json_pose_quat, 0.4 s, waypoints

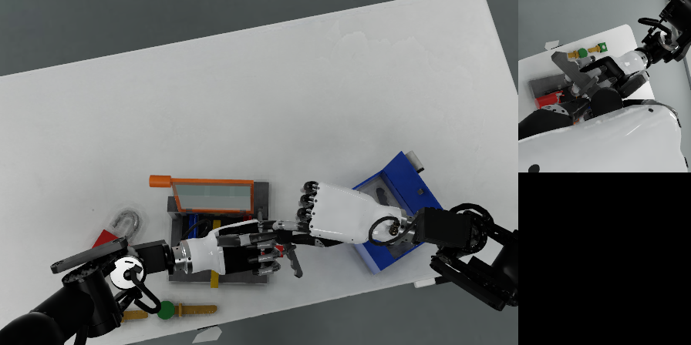R 319 -61 277, 0 78 -62, 40 57 71, 35, tips -19 114 202, -19 173 220, -32 110 174, -53 115 167, -72 125 156. L 323 -56 277, -1 -73 68, 19 -67 -72, 33, tips 30 110 190, 33 180 200, 39 126 148, 60 131 142, 81 134 135. Camera 170 16 1276, 25 -6 -97, -24 -97 0
{"right": {"position": [0.319, -0.061, 0.277], "rotation": [0.091, -0.185, -0.882, -0.424], "gripper": 0.035, "thumb": [-0.019, 0.114, 0.202], "index": [-0.019, 0.173, 0.220], "middle": [-0.032, 0.110, 0.174], "ring": [-0.053, 0.115, 0.167], "little": [-0.072, 0.125, 0.156]}, "left": {"position": [0.323, -0.056, 0.277], "rotation": [0.086, 0.041, 0.396, -0.913], "gripper": 0.033, "thumb": [0.030, 0.110, 0.190], "index": [0.033, 0.180, 0.200], "middle": [0.039, 0.126, 0.148], "ring": [0.060, 0.131, 0.142], "little": [0.081, 0.134, 0.135]}}

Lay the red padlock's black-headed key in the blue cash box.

{"right": {"position": [0.319, -0.061, 0.276], "gripper": 0.000, "thumb": [-0.018, 0.113, 0.202], "index": [-0.019, 0.174, 0.220]}, "left": {"rotation": [0.088, 0.044, 0.395, -0.913], "gripper": 0.056, "thumb": [0.029, 0.107, 0.190], "index": [0.032, 0.190, 0.199]}}
